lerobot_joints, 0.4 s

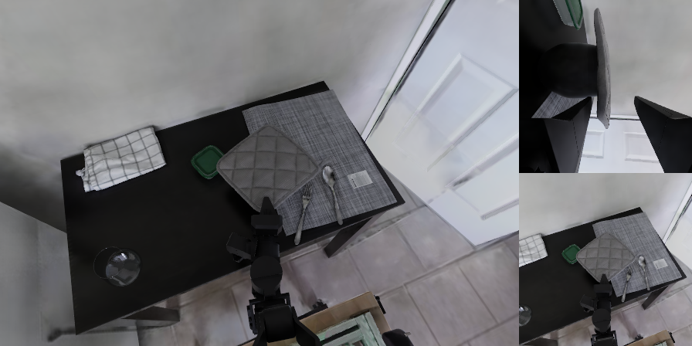R joints -10 104 15 84 10 -89, 376 -97 126, 94 -34 -8, 7 -3 100, 51. Camera 150 0 768, 44 -15 -89, -33 -94 0
{"j1.pos": -9.6, "j2.pos": 103.8, "j3.pos": 15.5, "j4.pos": 83.8, "j5.pos": 10.5, "j6.pos": -89.2, "grip.pos": 60}

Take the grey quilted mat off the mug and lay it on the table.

{"j1.pos": -10.0, "j2.pos": 106.2, "j3.pos": 18.2, "j4.pos": 83.7, "j5.pos": 9.9, "j6.pos": -89.6, "grip.pos": 56}
